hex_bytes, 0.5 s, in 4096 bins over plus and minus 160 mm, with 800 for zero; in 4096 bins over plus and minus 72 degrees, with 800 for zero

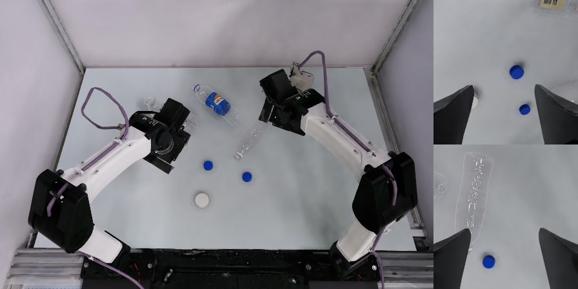R 180 779 548, 20 76 62, 92 6 -38, 81. L -137 827 470, -12 90 42, 50 -31 81, 68. Camera 959, -1 86 52, 100 2 0

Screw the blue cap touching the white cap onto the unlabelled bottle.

7C76289CA79075C8401F266A90C9178FE74C76F409
